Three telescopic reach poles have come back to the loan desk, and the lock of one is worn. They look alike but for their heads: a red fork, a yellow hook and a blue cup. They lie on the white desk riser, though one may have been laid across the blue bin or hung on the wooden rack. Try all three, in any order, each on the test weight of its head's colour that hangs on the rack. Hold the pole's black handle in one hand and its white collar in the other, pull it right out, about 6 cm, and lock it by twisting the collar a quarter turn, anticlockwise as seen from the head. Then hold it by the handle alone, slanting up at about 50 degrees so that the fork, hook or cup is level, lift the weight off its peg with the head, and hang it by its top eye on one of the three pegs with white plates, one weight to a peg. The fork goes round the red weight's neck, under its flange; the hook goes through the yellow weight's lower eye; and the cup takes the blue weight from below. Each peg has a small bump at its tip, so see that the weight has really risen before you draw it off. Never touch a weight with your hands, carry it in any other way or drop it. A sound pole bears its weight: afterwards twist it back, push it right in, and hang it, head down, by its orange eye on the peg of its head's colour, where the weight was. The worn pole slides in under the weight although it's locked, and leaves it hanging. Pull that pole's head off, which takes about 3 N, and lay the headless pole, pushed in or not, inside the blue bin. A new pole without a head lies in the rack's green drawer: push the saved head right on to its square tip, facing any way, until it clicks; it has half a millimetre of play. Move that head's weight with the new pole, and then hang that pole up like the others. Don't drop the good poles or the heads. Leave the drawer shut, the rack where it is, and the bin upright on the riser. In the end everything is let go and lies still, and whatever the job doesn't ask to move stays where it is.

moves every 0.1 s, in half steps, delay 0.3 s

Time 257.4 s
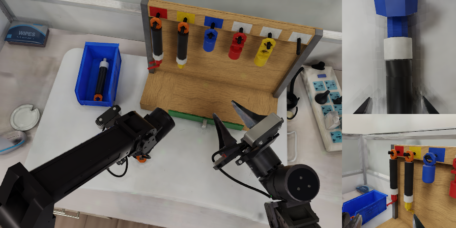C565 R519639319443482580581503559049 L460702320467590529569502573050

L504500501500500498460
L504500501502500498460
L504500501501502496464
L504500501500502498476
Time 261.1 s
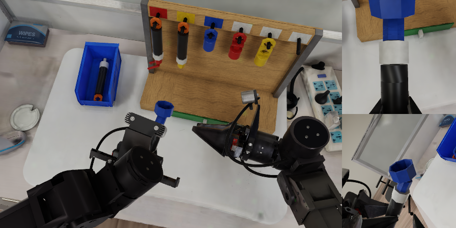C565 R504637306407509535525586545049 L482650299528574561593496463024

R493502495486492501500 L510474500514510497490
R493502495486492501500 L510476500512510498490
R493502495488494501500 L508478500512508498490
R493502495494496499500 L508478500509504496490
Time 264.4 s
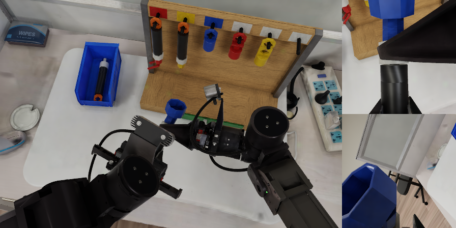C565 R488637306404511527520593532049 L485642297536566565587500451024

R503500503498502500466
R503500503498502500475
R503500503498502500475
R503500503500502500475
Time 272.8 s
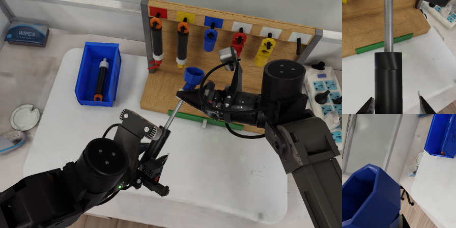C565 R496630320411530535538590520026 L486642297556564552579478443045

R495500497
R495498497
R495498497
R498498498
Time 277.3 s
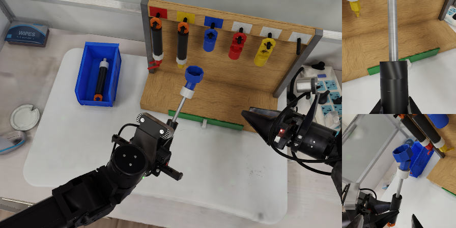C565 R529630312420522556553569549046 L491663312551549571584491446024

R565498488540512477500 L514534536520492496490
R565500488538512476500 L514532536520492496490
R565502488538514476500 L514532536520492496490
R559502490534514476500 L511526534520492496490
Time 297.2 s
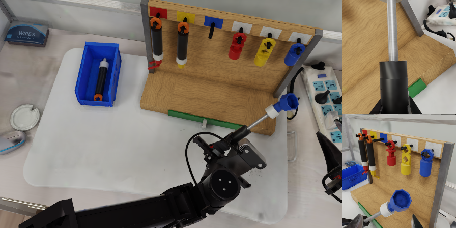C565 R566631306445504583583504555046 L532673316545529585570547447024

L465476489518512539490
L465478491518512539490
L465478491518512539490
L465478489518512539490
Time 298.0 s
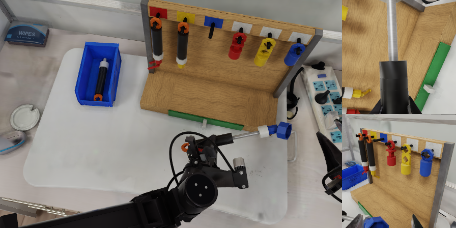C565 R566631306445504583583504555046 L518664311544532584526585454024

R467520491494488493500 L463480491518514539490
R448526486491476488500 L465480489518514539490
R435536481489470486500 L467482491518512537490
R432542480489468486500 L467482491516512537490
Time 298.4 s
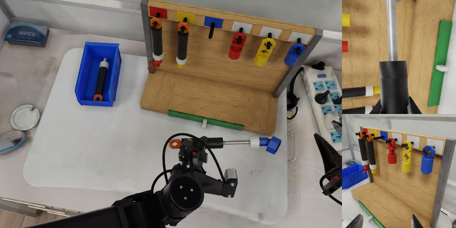C565 R565633305444505583583504555046 L511660309544533583501593463024

R450532484494476489500 L476488495512510528490
R450530484494476489500 L476488493512510526490
R441532482493472487500 L474488491514510530490
R449528482494476491500 L478488494511508524490
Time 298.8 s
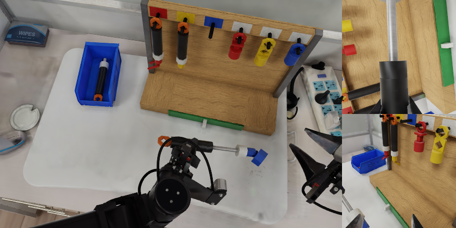C565 R554640303432516572573502568046 L505656306544535583477594473024

R449530480492474491500 L478486494511508524490
R441530480492470490500 L472486494514510530490
R449528482492476491500 L476488495511510524490
R449528482494476491500 L476488495512510526490
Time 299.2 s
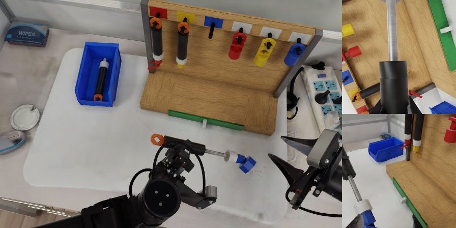C565 R545645300425523562564501577046 L501654305544535583463591481024

R443532481494472489500 L474488493512512530490
R454528483494478493500 L478490494511508524490
R455528483492478493500 L478490494511508524490
R452526486494476493500 L476490493512510526490
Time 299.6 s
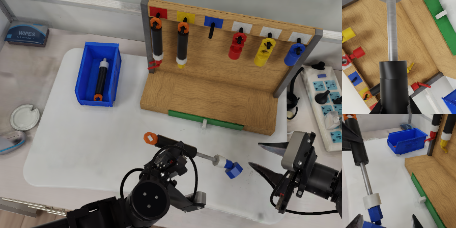C565 R534651297417531546549502587046 L496651303544536582447584491024

R454530483492476491500 L476488493511510524490
R473516487497486495500 L487494497508506517490
R477512488497488497500 L489498498505506515490
R478510490497486497500 L489496498506506517490
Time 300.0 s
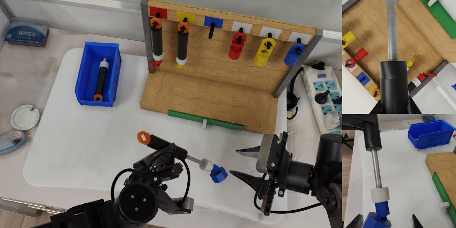C565 R525657295413538531535504594046 L492648302544537582435576501024

R475512489495486497500 L489494498507506515490
R479510490495488497500 L492494500507504513490
R484508491496488499500 L492492500506504509490
R486508493496490499500 L492496500504502509490
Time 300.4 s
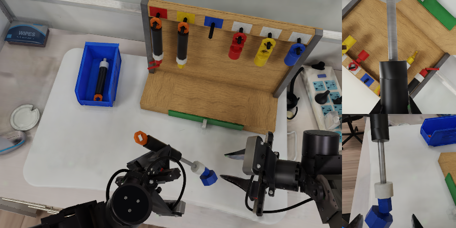C565 R521660294412541524528504596046 L490648301543538582428570506024

R488504492498492498500 L494496501504502507490
R486502493 L494496501
R486504493 L494494499
R489504494 L496494501
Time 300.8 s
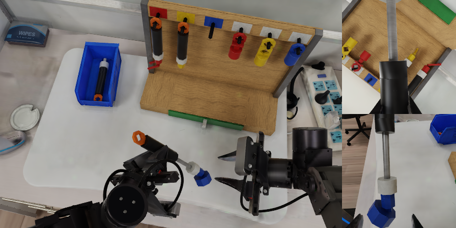C565 R517662293411543517522506597046 L489647301543538582424564510024

R493500495 L498496500
R497496497
R499494496
R499496494 L498496502
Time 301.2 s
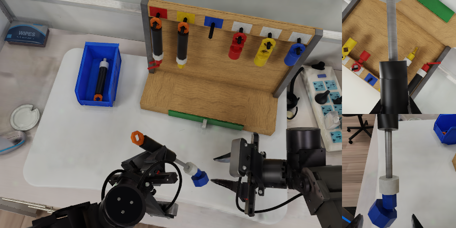C565 R515664292412544516520506598046 L488647300543538582423563511024

R499496494 L498496502
R499496496
R497498497
R497498497
hold
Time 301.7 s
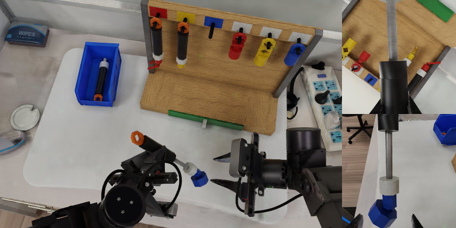C565 R515663292412544516520505598046 L488647300543538582423563511024

hold
hold
R484506503500498502507
R471514510500498500507
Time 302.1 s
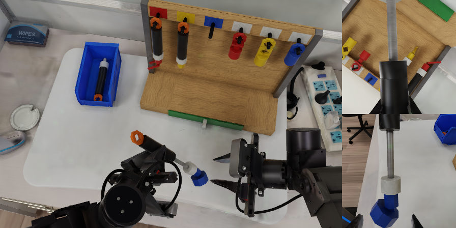C565 R515663292412544516520506598046 L488646301543538582423563511024

R462516514
R463520516502500498500
R479516515
R483514514
R482516512
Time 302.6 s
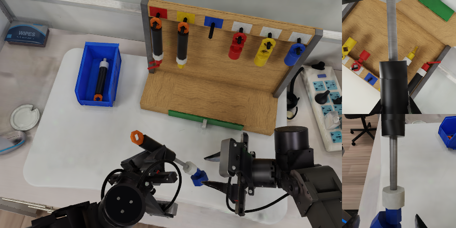C565 R509665292410543513517506598053 L488646301543538582423563511024

R480518512
R486514513
R488512511
R488512511
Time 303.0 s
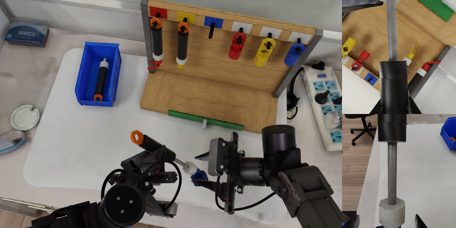C565 R505667293410543513517506598053 L488646301543538582423563511024

R488514511
R492514510
R495506507503504497500
R497500507504504499500
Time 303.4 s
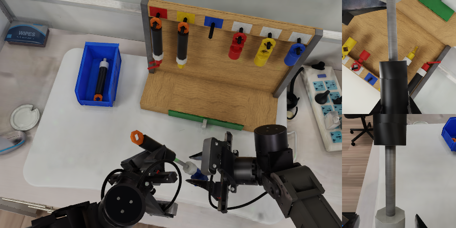C565 R502668294410543513517506598053 L488646301543538582423563511024

R500500508504504499460
R502498508503502497460
R501500506503502497461
R501500504502500498475
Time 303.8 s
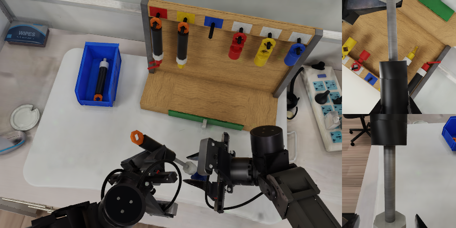C565 R501669294411543513518506598053 L488646301543538582423563511024

R501500504502500498475
R501500504502502500475
R501502504
R501502504
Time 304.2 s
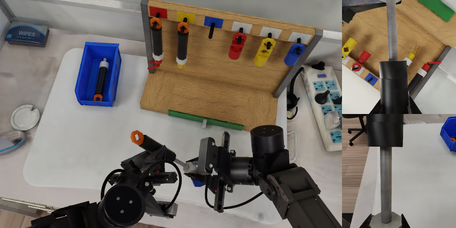C565 R501669294411543514518505598026 L488646300543538582423563511024

hold
hold
R500498502498496500490 L502500500510510498490
R502494500496490501490 L502500500519522494490
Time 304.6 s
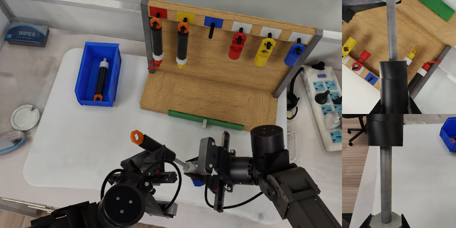C565 R501669294411543514518505598026 L488646300543538582423563511024

R502494498491488504490 L505498497525532493490
R498492492489486506490 L507496496525534495490
R499492494490486508490 L509496496528534496490
R499490494490486508490 L509496494528534496490
R500490492488486509490 L509496492528534496490
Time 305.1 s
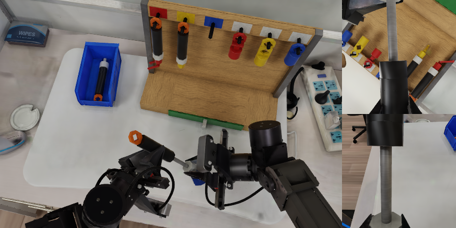C565 R501669295411544510515507599026 L487646301552529580427564524024

R498490490488486509490 L509496492527534494490
R498490490488486509490 L507496492527536494490
R498488490488486511490 L507496492529536494490
R500488490488486511490 L508494490529534494490
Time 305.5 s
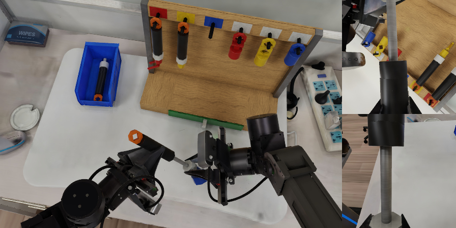C565 R501669295410544501507513599026 L488646301570513570438560550024

R498488492488486511490 L506494491529534494490
R498486490488486511490 L504494491529534494490
R498486490488486511490 L504494489529534494490
R498486490488486511490 L504494489529534492490
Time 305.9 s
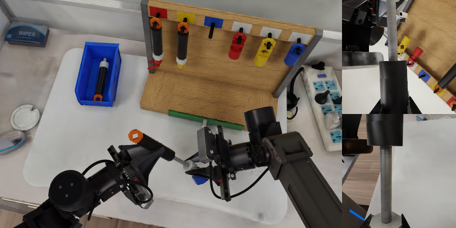C565 R501669295410543493501519598026 L488646301582501558451554568024

R496486491488486513490 L504494489529534492490
R496486491488488513490 L503494487529534492490
R496486491488488513490 L501492487529534492490
R480466494492492512490 L500490490517522494490
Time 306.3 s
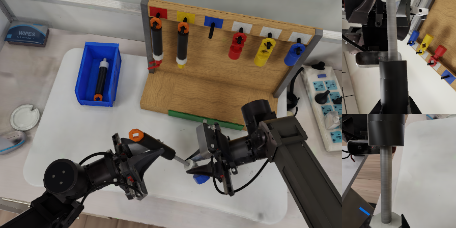C565 R501669295410541483493526596026 L488646301592488537471542586024

R467450497496496511490 L500492490507510496490
R469456498498498511490 L501494494
R471460498496500509490 L501500494
R469460498496500509490 L501500496
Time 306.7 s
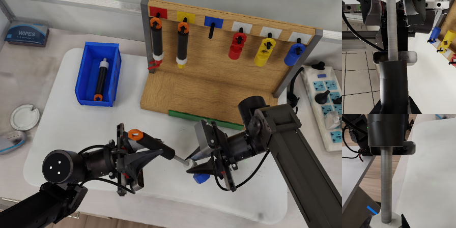C565 R501669295411539476488530595026 L488646301596480521486531594024

R469460498496500509490 L501500496
R475466497496498509490 L503500495
R479472496496498509490 L503500495
R481476496495498507490
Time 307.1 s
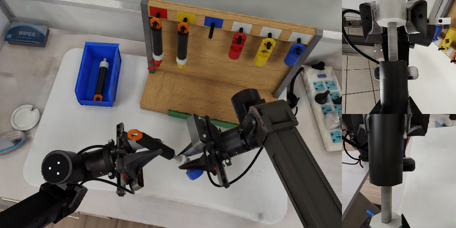C565 R496663296411539476487529595026 L488645300596479520487530595024

R481476498495498507490
R481478498495498507490
R481480498495498507490
R481480498495500505490
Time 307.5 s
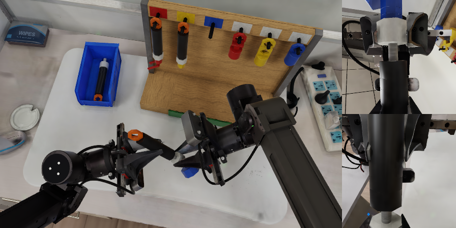C565 R494660296411539476487529595026 L488645300596479520487530595024

R485486497495500505490
R489490496497498507490
R491490496497498507490
R491490494497498507490
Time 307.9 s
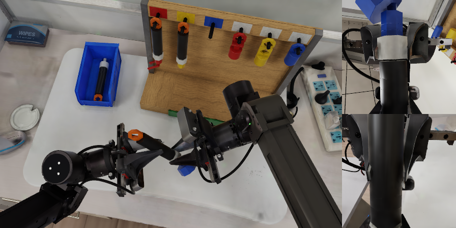C565 R491657297411539476487530595026 L488645300596479520487530594024

R491492496497498507490
R491492496497498507490
R491490496497498507490
R491492496497498507490
R493492495497498507490
R493492495497498507490
R493492495497498507490 L500500498502502502523
R493492495497498507490 L500500498502502502523
R493494495 L500502500500500500518
R507500503 L496500509
R509502504 L496502511
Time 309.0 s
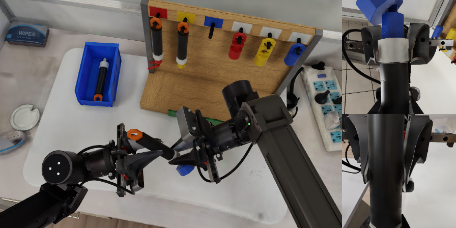C565 R491657297411538476487530595026 L488645300596479520487530594027

R506502501 L498504509
L499502504
R502502500509512496490 L503502505488490502500
R502504502517522494490 L508500507478480505500
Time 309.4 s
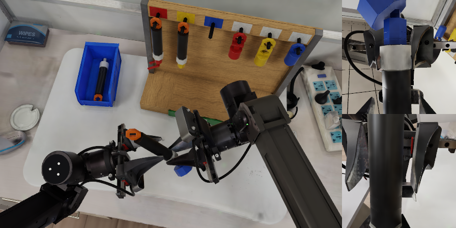C565 R490656296410535475485531594026 L488645299596479518489529595045

R500496510529528494490 L507504505471474508500
R497494515529532494490 L502510508469470509500
R497498517529532492490 L500516508470468511500
R500498518529534494490 L498516509470468511500
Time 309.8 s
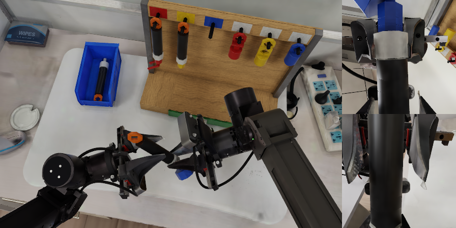C565 R491657295409538484494526596026 L489643299594481527481536591045

R500496520529534494490 L498512509471468510500
R501492522529534494490 L498508509471468508500
R500492520531534493490 L497506507471468506500
R502490520532534495490 L495508505471468506500
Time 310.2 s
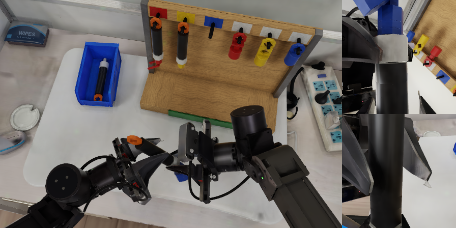C565 R490658295410543506512511599026 L489645300588494548461549578045

R503488522532536495490 L495506505471466506500
R503486522532536495490 L495506505471468506500
R505486522522526497490 L497506505480480504500
R505486522514514499490 L497506503490492502500
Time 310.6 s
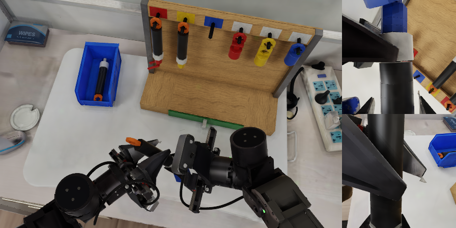C565 R490658295415544529530494595026 L489645301576507565444558559045

R506488517508508500490
R505488513506506501490 L503498497
R505488513506506501490 L503494497
R503490514506506501490 L503494497
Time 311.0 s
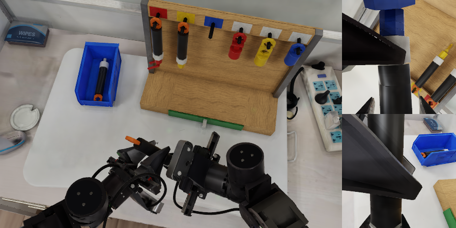C565 R490658296420543541539485591026 L488646301567516572436561546045

R502490512506506501490 L502496500
R501492506504504501490
R500494502
hold
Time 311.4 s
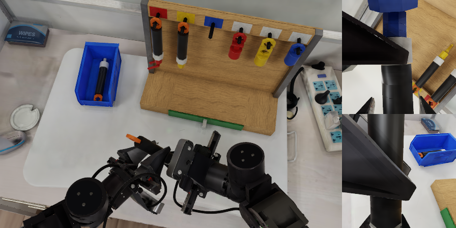C565 R491658297421543543541484590026 L489646301568516572436562546045

hold
hold
L495502497
L490502492
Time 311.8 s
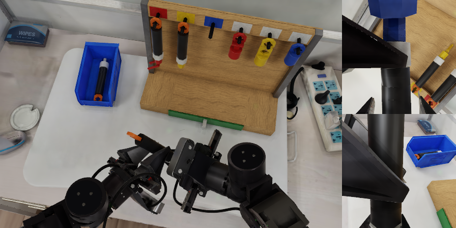C565 R491657298421542545542483589026 L489646301568516572436562546045

L490502492
L495506495
L500506498
L500506500500500500460
L500506500500500500460
L500502500500500500469
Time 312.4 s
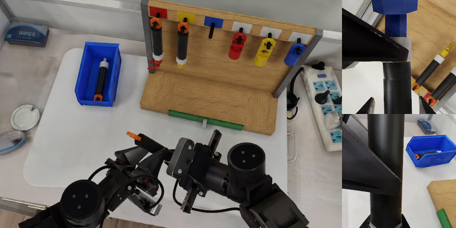C565 R491657298421542545542483589026 L487645300568515572437562546045

L502500500500500500476
L502500500500500500476
L502500500500500500476
hold
